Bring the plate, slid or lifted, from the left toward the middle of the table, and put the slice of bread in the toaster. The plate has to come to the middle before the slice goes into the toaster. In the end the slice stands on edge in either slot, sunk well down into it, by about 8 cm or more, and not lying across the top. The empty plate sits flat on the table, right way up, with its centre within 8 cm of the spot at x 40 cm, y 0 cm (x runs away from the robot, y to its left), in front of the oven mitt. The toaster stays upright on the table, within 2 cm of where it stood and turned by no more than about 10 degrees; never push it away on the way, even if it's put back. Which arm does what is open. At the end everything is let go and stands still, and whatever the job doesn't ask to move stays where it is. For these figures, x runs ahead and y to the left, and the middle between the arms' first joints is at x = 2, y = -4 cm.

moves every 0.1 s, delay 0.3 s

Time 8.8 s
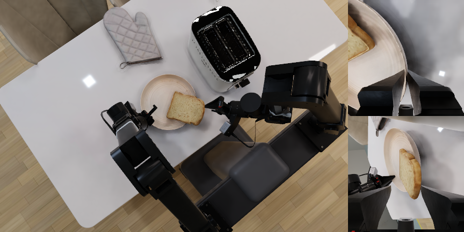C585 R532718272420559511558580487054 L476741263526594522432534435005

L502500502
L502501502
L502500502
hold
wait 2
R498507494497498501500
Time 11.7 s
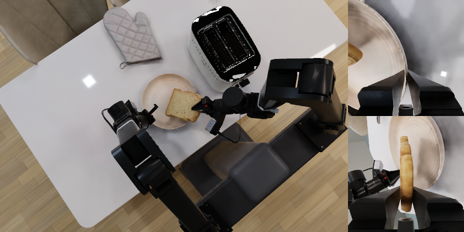C585 R518714270418557499556581481016 L477741263527594522432535436005

hold
hold
hold
R500493502497504498490 L499500500499500501528
R501488503494508497490 L499500500499500501528
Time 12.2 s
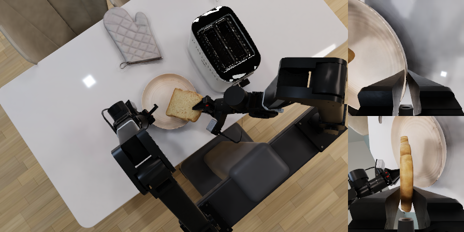C585 R518713270418557498557580481016 L477741263527594522432535436005

R501481504490512495490 L498500499500500501520
R504480505488515493490 L498500499
R504477505486517493490 L495490496
R505478505486518492490 L492480494
R505481505487516493490 L486471490
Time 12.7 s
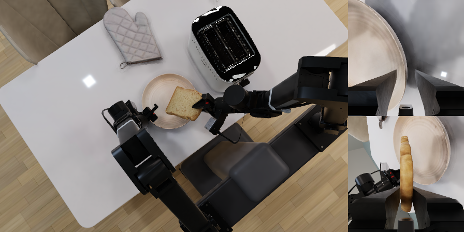C585 R518706271421561503557575467016 L477741263527594522432535436031

R504484505489514494490 L485468485
R504486505491513495490 L486468482
R503481506490515495490 L482466477
R503476507488517495490 L478464473
R503474508487519495490 L480471475
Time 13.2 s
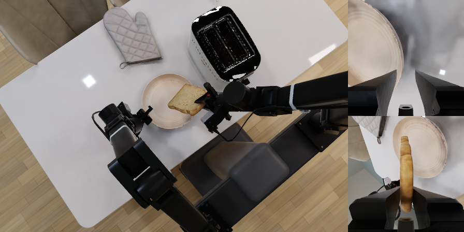C585 R519696273428568508552562441016 L471729259526594523432535435031

R505475508487520494490 L486480482
R506476509488520494490 L496490492
R506475510488520495490 L499495498
R506476511489520495490 L499497502
R506476512489521495490 L499497502
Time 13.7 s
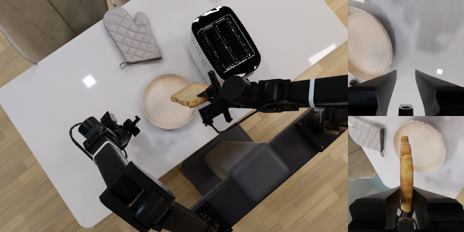C585 R520684277436576514536546419016 L464718249527594522432534435031

R507476515489521496490 L500497502
R508476517490521496490 L500498501
R509478520490521496490 L500498501
R509480521491521496490
R511484523491522496490
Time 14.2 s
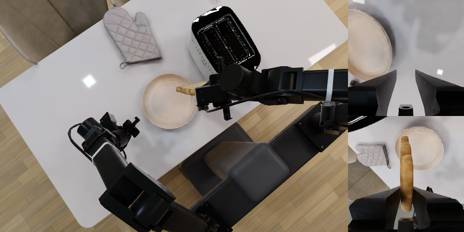C585 R523672282446582518511528405016 L464718249526594522432534436031

R511485524491522496490
R512488526492522497490
R512491527492522497490
R512494527493521497490
R512495527493521497490
